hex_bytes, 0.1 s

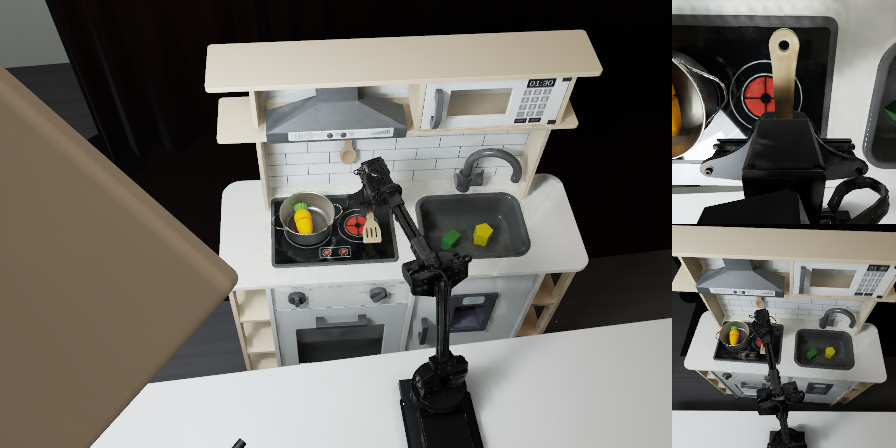R 77 1159 894, -1 100 10, 100 1 8, 16. Camera 1289, 0 80 59, 100 0 0

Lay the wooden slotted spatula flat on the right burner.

80980A87F7F47667FBFFF
